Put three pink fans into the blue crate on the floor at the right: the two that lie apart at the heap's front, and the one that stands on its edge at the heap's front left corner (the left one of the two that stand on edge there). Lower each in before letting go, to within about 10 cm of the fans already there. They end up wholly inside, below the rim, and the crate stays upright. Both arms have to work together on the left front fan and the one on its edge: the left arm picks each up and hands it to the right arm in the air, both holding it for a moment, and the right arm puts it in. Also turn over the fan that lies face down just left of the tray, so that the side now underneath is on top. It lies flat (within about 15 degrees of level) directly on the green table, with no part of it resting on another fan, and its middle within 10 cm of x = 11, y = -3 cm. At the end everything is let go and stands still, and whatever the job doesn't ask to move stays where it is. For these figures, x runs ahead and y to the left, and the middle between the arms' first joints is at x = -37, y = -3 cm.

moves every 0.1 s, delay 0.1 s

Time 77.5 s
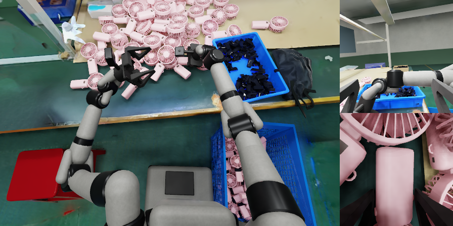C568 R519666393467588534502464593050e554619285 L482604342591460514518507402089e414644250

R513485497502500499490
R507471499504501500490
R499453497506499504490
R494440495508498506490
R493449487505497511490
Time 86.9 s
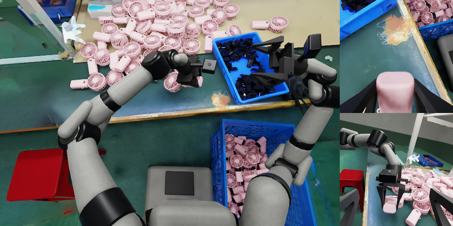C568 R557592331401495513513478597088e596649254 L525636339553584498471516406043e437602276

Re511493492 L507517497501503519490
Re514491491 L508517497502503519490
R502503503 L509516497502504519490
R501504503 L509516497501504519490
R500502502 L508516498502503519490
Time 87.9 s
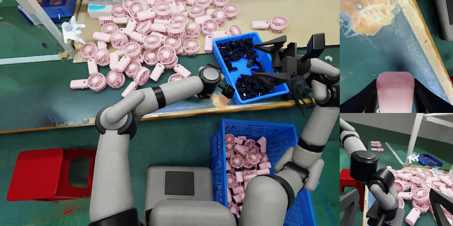C568 R558591330401495513513478597088e601645250 L532657337497600503456501410043e464591281

L498511501
Re509493494 L497511501e506499499
Re509492493 L498511500500499501490e507497499
R501502500 L500507501
L503500503
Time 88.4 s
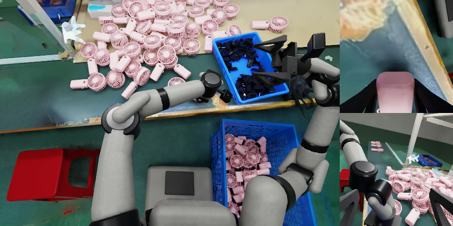C568 R558591330401495513513478597088e603643249 L531663336493600501456498410043e467592281

L501502502
L499504502
L499505502
Re506493495 L499506502
Re507493495 L499505502
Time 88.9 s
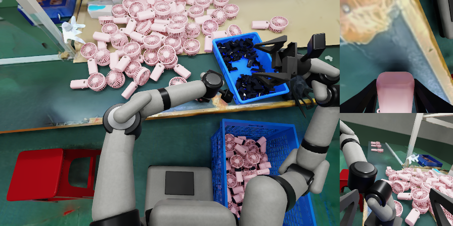C568 R558591330401494512513478597088e604643248 L532663336494600503455500411043e468592281

L499502501
L499500502e504497499
L499501502e504497499
hold
L500498502
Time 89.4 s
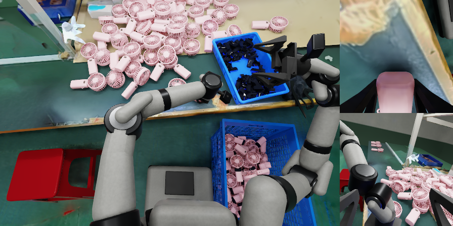C568 R558591330401495513513478597088e605642247 L532666336493600502456499410043e468592281

L501498501
hold
hold
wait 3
L500500500500500501523
L500500500500500501523
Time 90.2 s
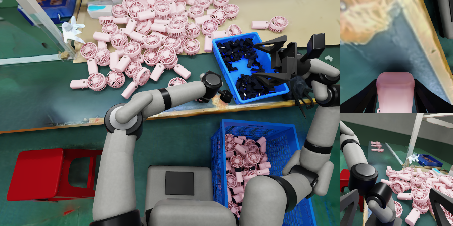C568 R558591330401495513513478597088e605642247 L532665337493600503456499410043e469592281

L500500499500500500521
L499502499499500500505
L499502500
L499501499
hold
L499490500
L500480500
L500466498500500500526
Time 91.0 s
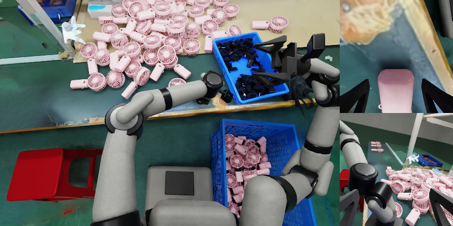C568 R558591330401495513513478597088e605642247 L533663337493600503456500410064e469590280

L499457497500500500526
L499455494500500500515
L498456492
L498464492e502473485
L498470494e504476486
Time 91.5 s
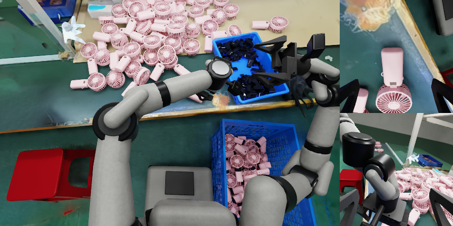C568 R558591330401495513513478597088e605642247 L533643334494600503455500411089e468581276

L498483499
L498494501
L497500500
L498500500
L498500500
hold
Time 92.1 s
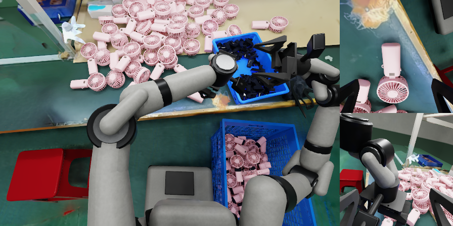C568 R558591330401495513513478597088e605642247 L533637333493600504455501411089e469575273

hold
hold
hold
hold
hold
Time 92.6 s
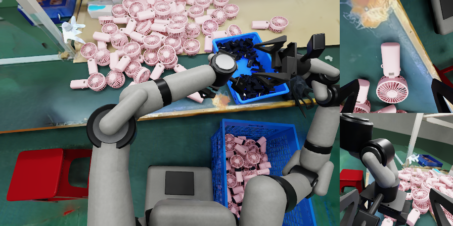C568 R558591330401495513513478597088e605642247 L533637333493600504455501411089e469575273

hold
hold
hold
hold
hold
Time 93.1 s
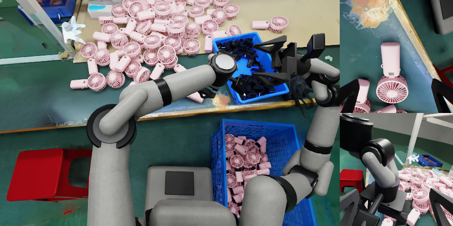C568 R558591330401495513513478597088e605642247 L533637333493600504455500411089e469575273

hold
hold
hold
hold
hold
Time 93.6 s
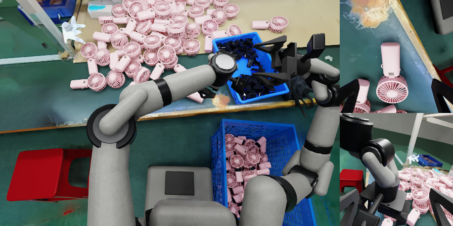C568 R558591330401495513513478597088e605642247 L533637333493600504455500411089e469575273

done
